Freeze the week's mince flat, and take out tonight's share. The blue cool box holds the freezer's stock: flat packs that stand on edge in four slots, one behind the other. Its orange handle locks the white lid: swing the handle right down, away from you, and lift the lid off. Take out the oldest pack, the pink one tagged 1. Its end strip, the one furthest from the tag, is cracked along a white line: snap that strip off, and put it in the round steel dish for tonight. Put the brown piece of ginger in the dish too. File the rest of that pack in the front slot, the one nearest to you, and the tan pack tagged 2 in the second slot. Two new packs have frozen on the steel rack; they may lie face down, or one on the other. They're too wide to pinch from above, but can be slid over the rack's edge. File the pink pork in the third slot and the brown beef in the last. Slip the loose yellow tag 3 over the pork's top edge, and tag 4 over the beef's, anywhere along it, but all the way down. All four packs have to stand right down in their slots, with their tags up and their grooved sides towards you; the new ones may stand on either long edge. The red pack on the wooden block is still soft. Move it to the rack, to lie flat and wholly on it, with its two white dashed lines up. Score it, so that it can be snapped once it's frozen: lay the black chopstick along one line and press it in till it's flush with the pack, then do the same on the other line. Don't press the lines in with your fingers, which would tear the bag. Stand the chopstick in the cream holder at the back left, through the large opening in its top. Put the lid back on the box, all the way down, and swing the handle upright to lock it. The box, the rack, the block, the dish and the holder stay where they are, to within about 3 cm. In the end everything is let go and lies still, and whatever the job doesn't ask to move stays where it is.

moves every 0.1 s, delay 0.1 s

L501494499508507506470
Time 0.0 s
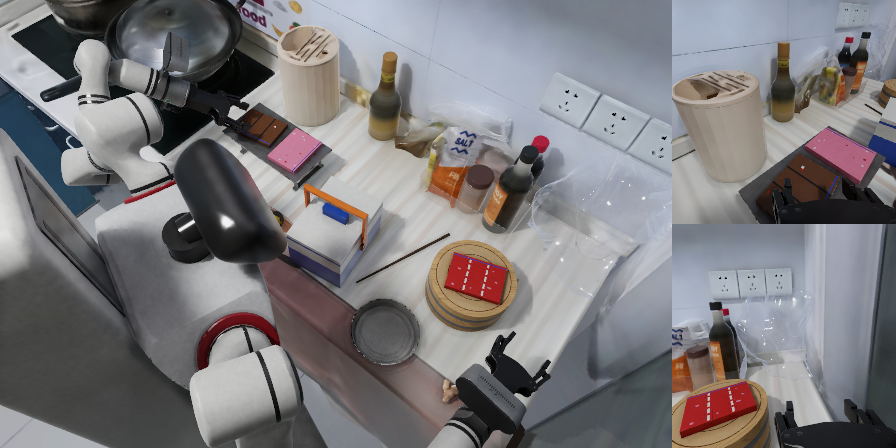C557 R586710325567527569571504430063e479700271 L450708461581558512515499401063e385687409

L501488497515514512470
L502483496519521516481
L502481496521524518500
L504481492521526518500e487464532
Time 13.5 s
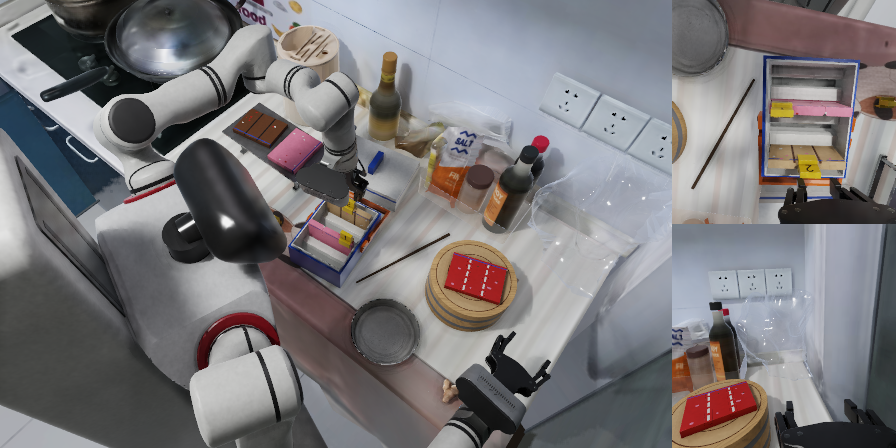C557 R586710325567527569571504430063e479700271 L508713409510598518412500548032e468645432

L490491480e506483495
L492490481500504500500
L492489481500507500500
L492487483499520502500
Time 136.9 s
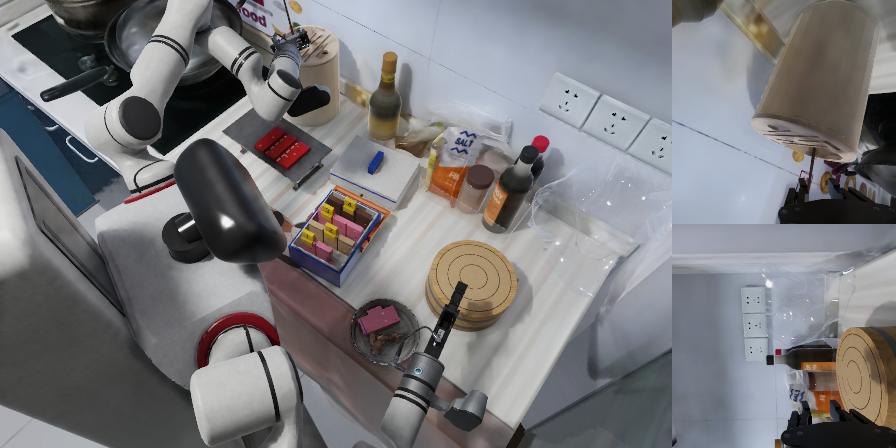C557 R559703350547500588500600500027e494675238 L478681496501539592413546481031e440633450

L519504451484486470500e523493492
L521508456484485470500e523490490
L524508461484484472500
L524514465483482473500
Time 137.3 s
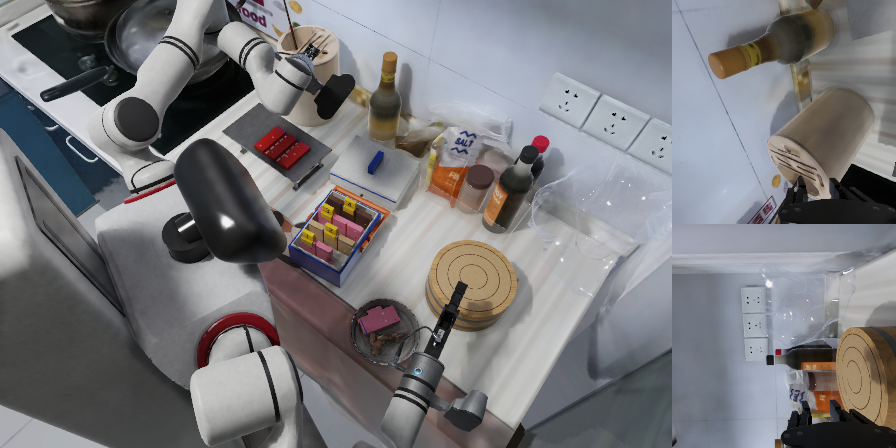C557 R559703350547500588500600500027e494675238 L487684478503559581449570451032e447632447

L525517468482481473500
L525520472482479475500e510497495
L526522474482477476500e508493495
L527519475483476478500
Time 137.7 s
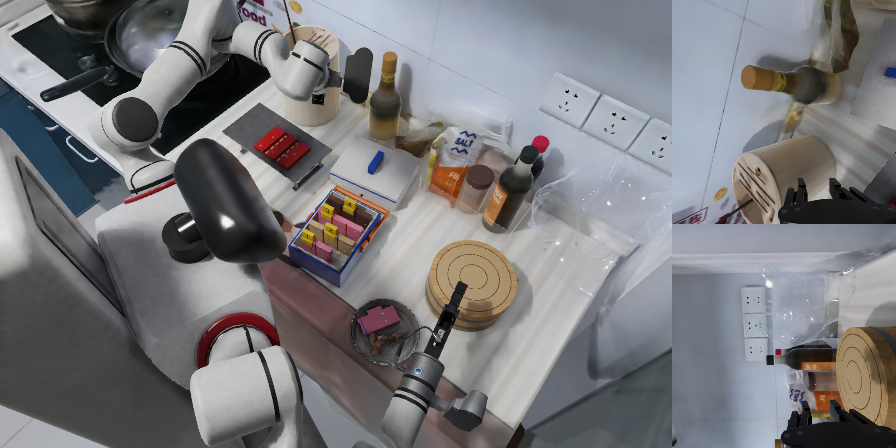C557 R559703350547500588500600500027e494675238 L497692466506576565498565424032e453635445

L527520474482475479500
L528522473481474481500
L527524474481472483500e511508493
L528527474481471485500e513508491
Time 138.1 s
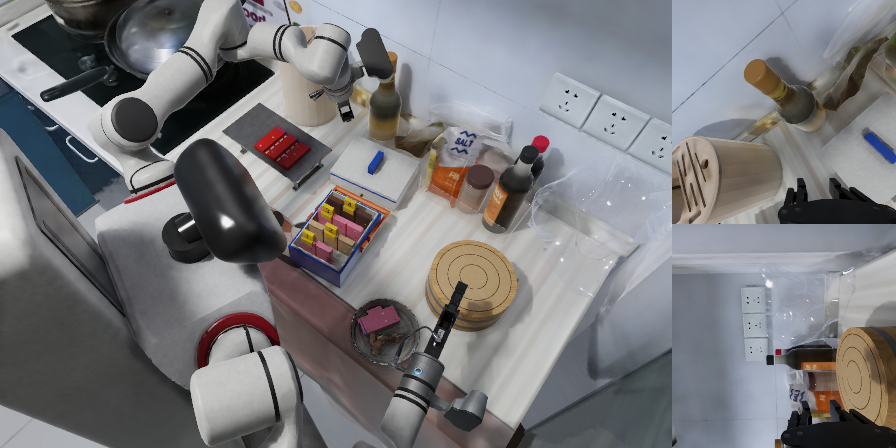C557 R559703350547500588500600500027e494675238 L509701456507589545547537420032e457639442

L530528474481472486500
L530533476482473489500
L530538479483474491500
L524531484488480494500
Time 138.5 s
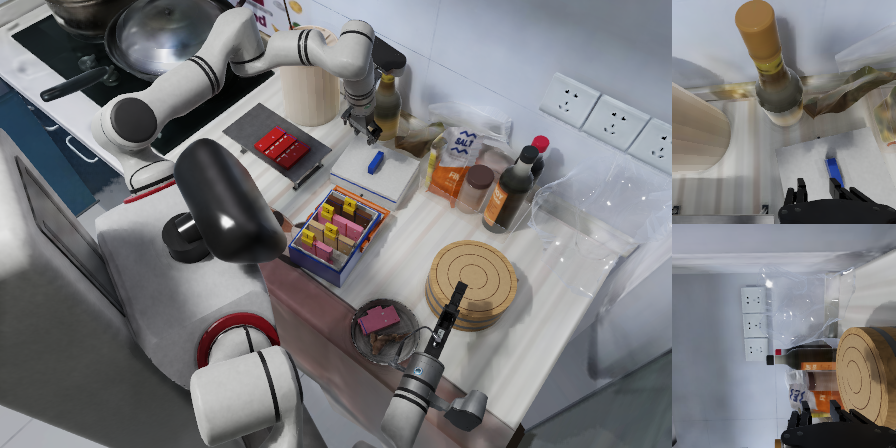C557 R559703350547500588500600500027e494675238 L521714447509597524581507442032e462644438

L517522488491487496500
L509510494495494498500
L503504498
hold
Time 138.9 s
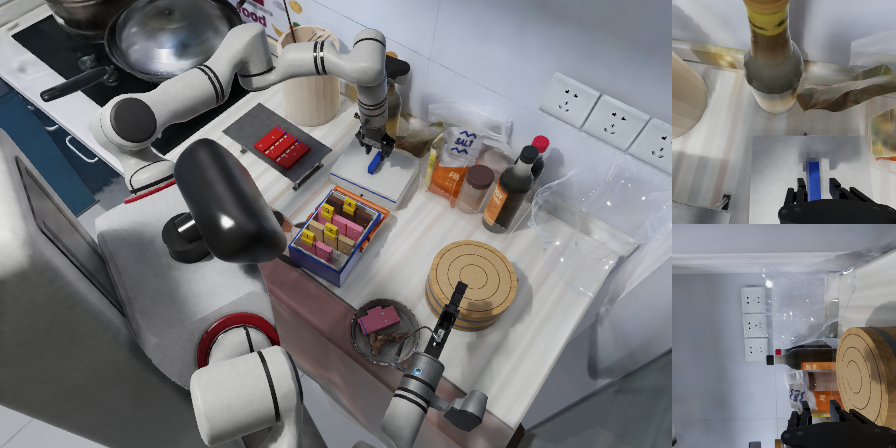C557 R559703350547500588500600500027e494675238 L525720444510598518587500451032e465648435

hold
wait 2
L500510500
L500520500
L498524501
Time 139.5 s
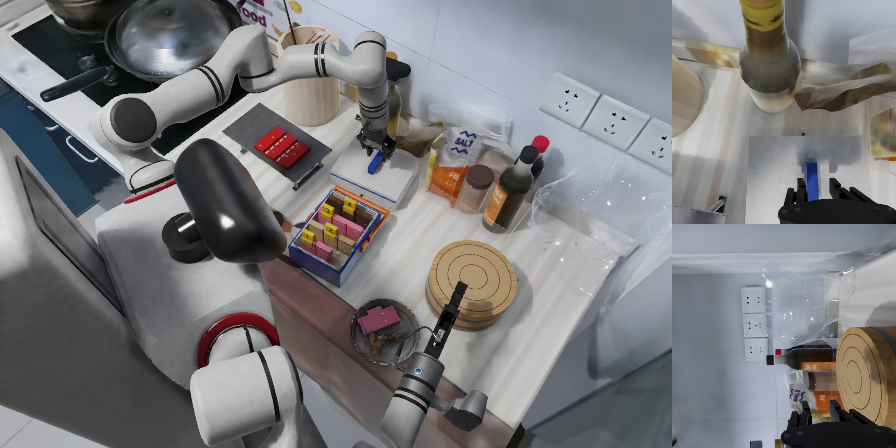C557 R559703350547500588500600500027e494675238 L526724444510598518587500451032e465649435

L499521501
L499512501
L499504500
L500500501501500500468
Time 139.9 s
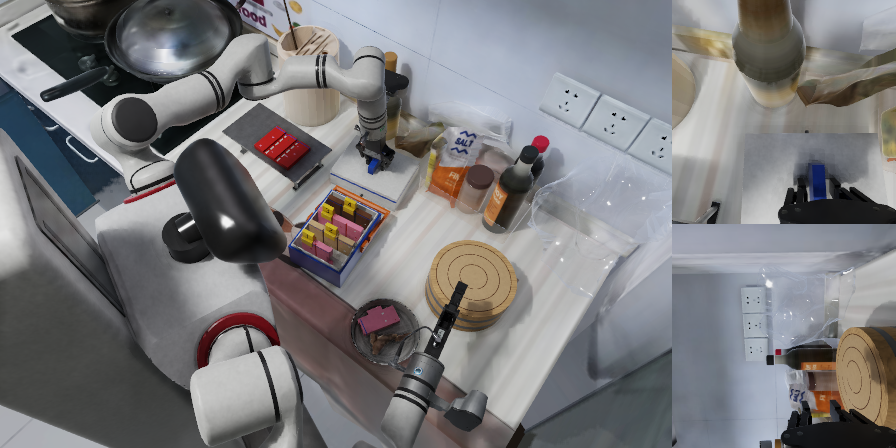C557 R559703350547500588500600500027e494675238 L526729444510598518587500451032e465652434

L500501501501500500468
L500501500500500500481
L500500500500500500487
L500500500500500500487
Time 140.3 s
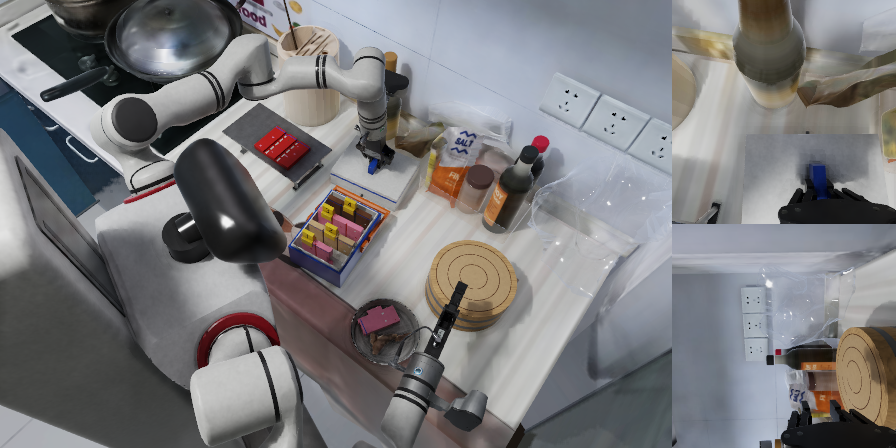C557 R559703350547500588500600500027e494675238 L526729444510598518587500451014e465652434

L500500500500500500487
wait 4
R501501517489500496473 L500483500
R501503534478500491473 L500466500
R500502546473497488484 L502449501
R501507548470496488500 L501444501
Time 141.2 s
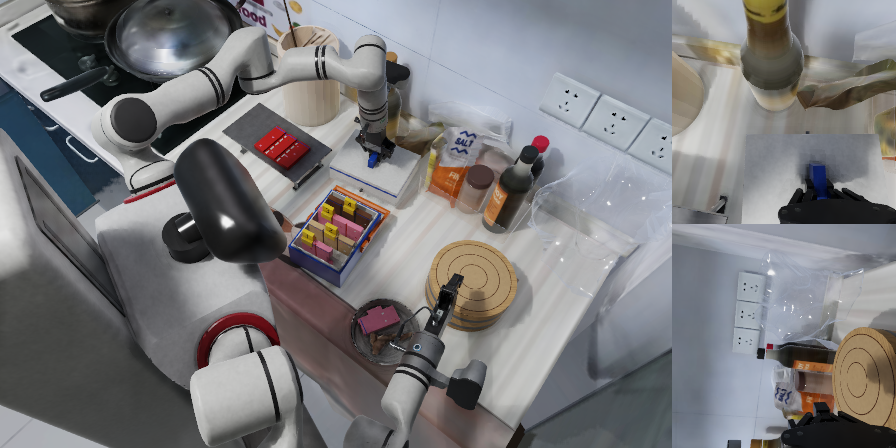C557 R559704361547518586512596473000e499679244 L525718444509598518587500451014e466646434

R501503550470493487500 L500445501500502500490
R500502551470490487500 L499449501500503500490
R497503546472484484500 L492463491499513501490
R493504542474479483500 L486475480499522501490
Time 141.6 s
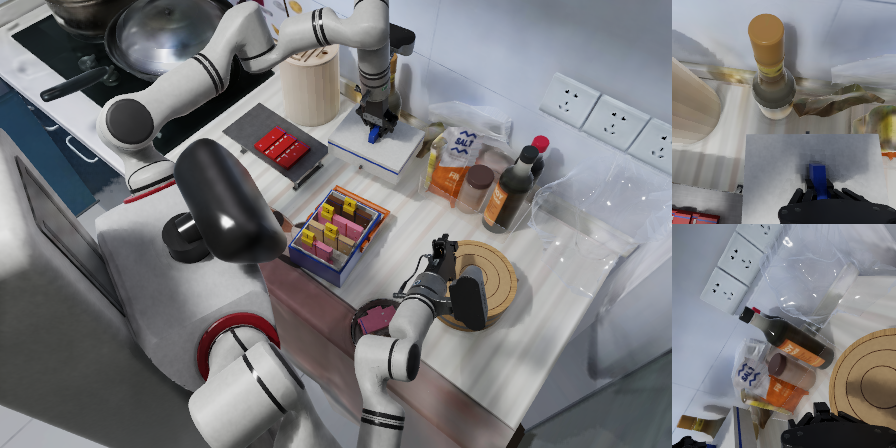C557 R558706381541545579536572440000e519680263 L524698442511598516582501443014e466636435

R493511531475475482500 L477489468498532503490
R490510527478471480500 L473496463498539503490
R490512520482470481500 L471500460497541502490
R488511518485468481500 L470500460498541501490
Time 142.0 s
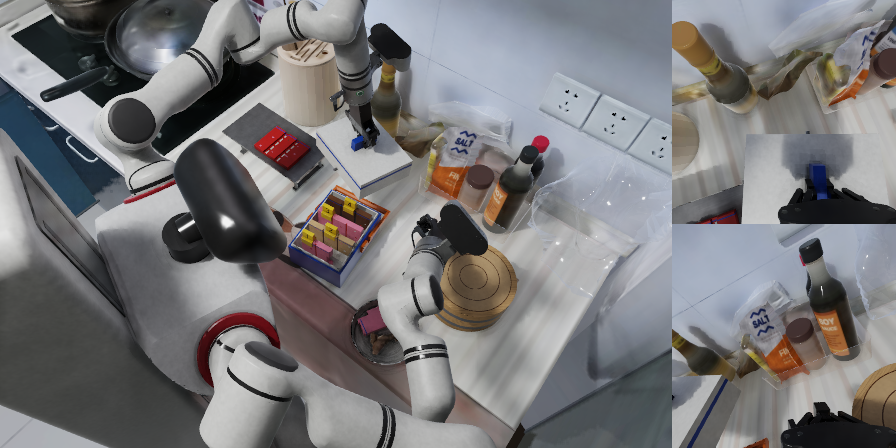C557 R554713392524562574576535446000e538662277 L514696427514599506539501408014e460636440

R488512514488467482500 L470500459499540499490
R486512513490466483500 L471500458498541498490e484499510
R486511512493467483500 L472500461499540498490e485497509
R487509512496470486500 L474500463500537497490
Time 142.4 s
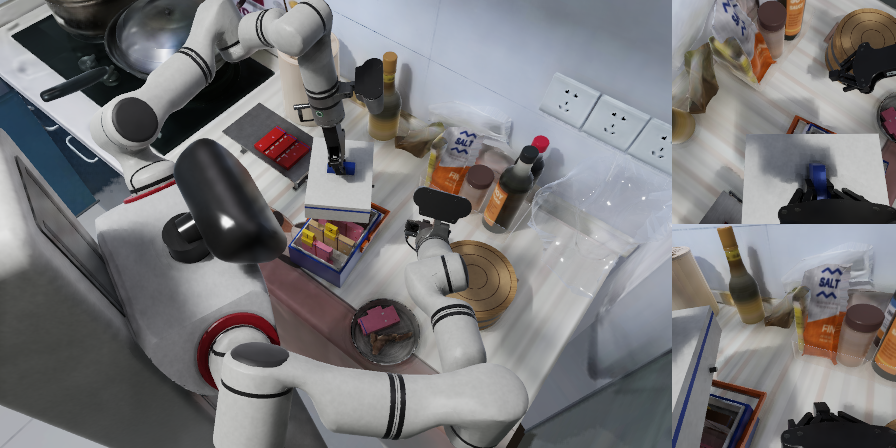C557 R548720397505570571599503490000e544647286 L502696409516599496479499402014e455639444

R491506508498481493500 L485500478499521497490
R487509509499479493500 L491500485499514498490
R483515509499468487500 L490499484500517497490
R479520508500466489500 L492499488500511498490e496496502
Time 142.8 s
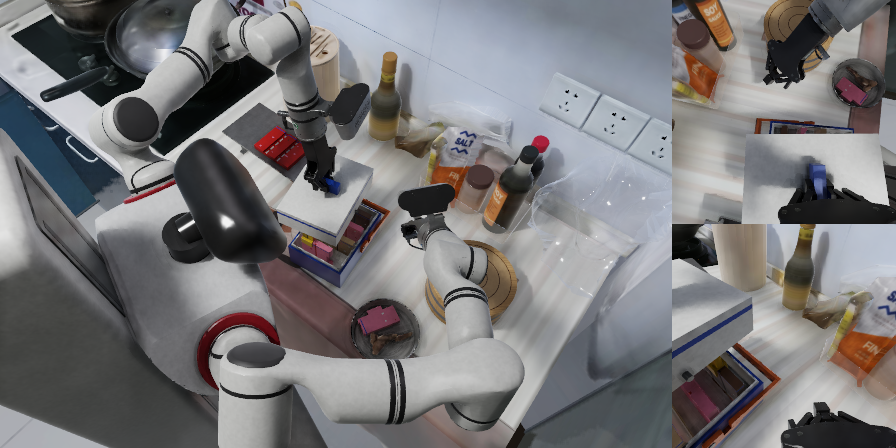C557 R544724400491573568594482531000e544649293 L496696400518598490450500413014e453639445

R477520508501466490500 L498500497e496493502
R480516507502473493500 L501499502
R482511507502479495500
R490505504501489498500
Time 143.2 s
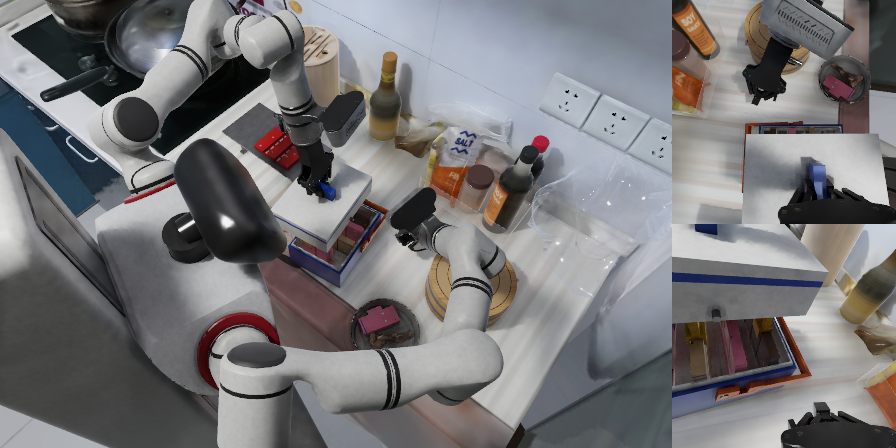C557 R538731403474573563570469565000e541658300 L496696399518598489448500414014e452638445

R494501502
R498499501
hold
hold
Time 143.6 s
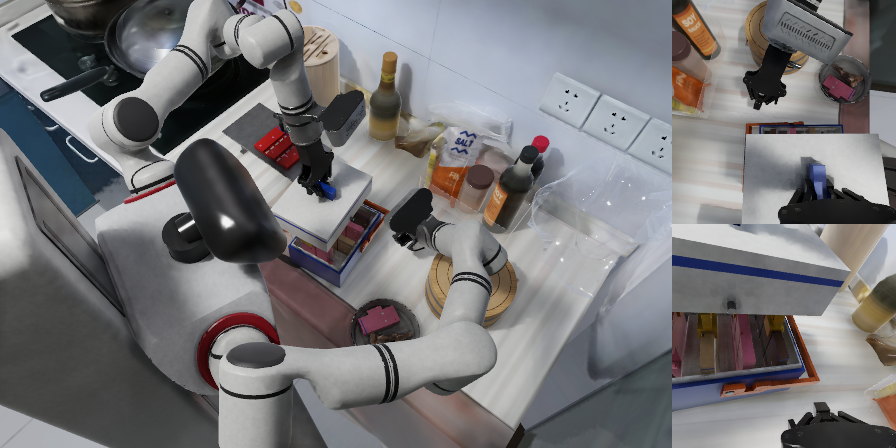C557 R537731403472573562568469566000e540659303 L496696399518598489448500414014e453638445

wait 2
L509502494
L519504488
L518511488
L512517492
L504522497
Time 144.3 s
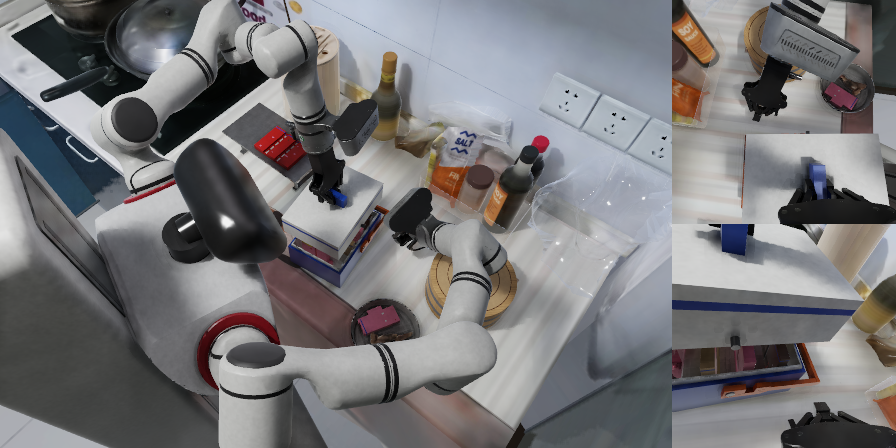C557 R537731403472573562568469566000e540659303 L502700395518598490448501415014e457640442

L501525499
L499521500
L500515499
L500511499
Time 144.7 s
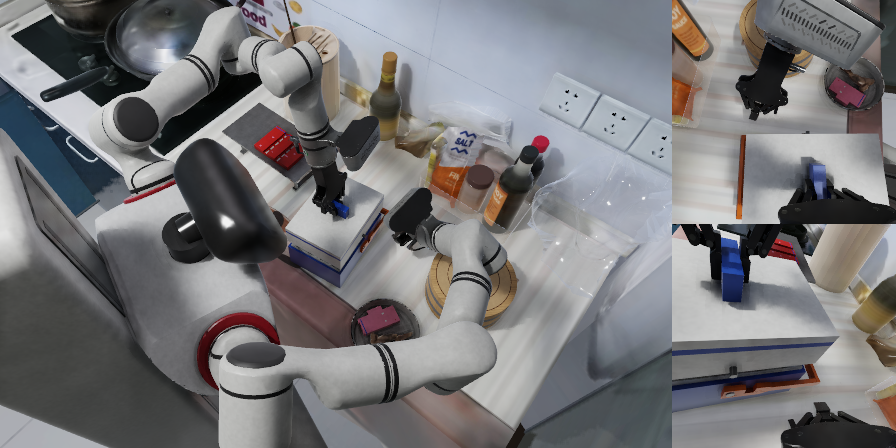C557 R537731403472573562568469566000e540659303 L502708395518598490448500414014e456645442

L499509499
L500509500
L500509500
L500506500
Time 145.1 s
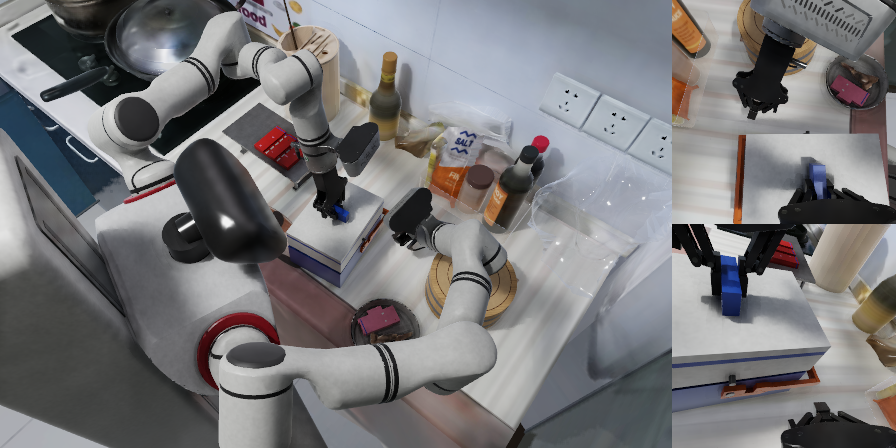C557 R537731403472573562568469566000e540659303 L502711395518598490448500414014e456647442

L500503499
hold
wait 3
L500500500500500501520
L500500500500500501520
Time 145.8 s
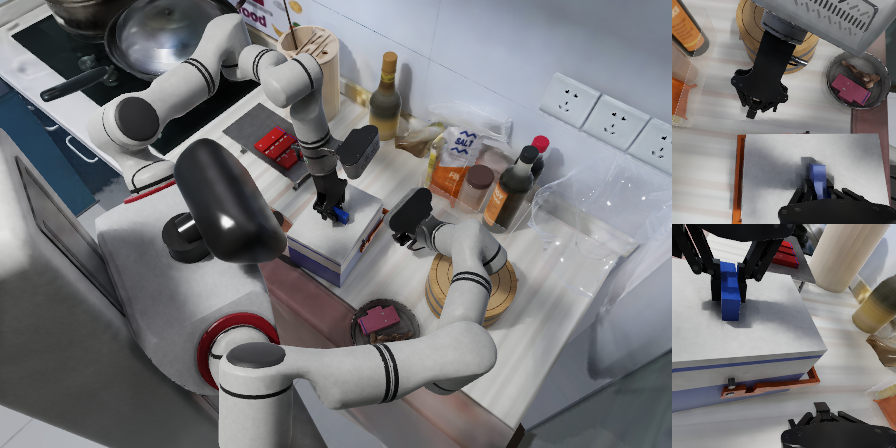C557 R537731403472573562568469566000e540659303 L502712395518598489448500414016e456648442

L499500500500500500516
hold
hold
hold
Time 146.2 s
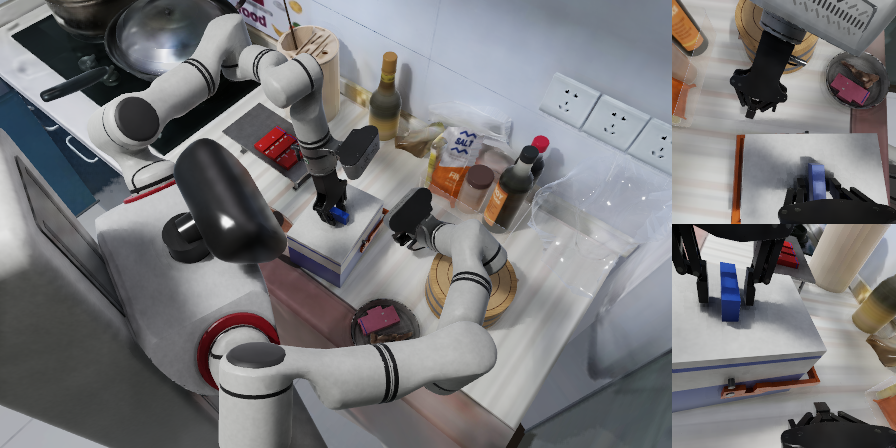C557 R537731403472573562568469566000e540659303 L502712395518598489448500414032e455647443

hold
L497488503
L493477506
R495508505 L488478516501500502500
R490516510 L483485526503500504500
R488518510 L479491536504499505530
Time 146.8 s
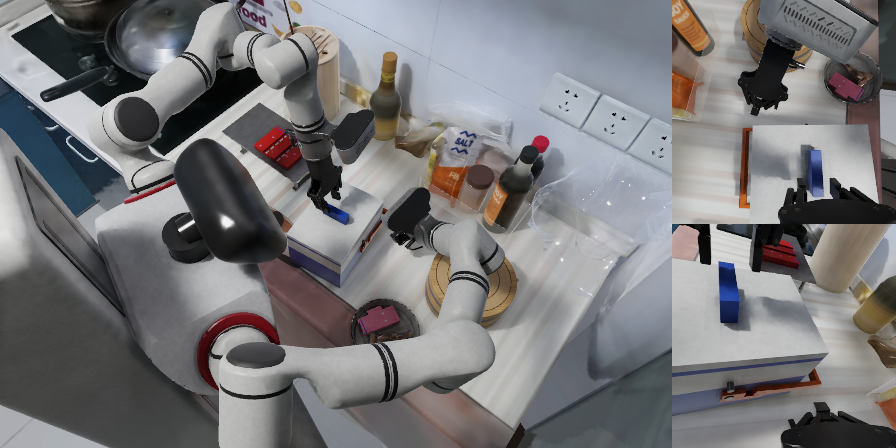C557 R535733405472573562568470566000e539661305 L498704401515598491448500415032e452642445

R489516509 L476493541503500506530
R492513506 L475495544503499506519
R493511503 L475495544504498506500
R497507501 L476495542504499506500
